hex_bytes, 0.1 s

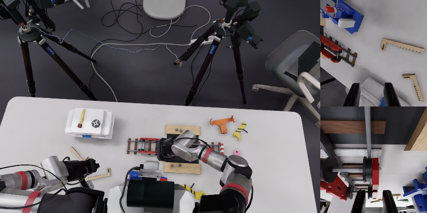R -23 1290 248, -51 86 1, -4 -1 -100, 23. L -333 1179 150, 37 91 20, -86 42 -30, 33. Camera 1358, -1 93 37, 100 1 0

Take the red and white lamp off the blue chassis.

8747ED74280E81E7F3B898B9734882882771AF4BE4
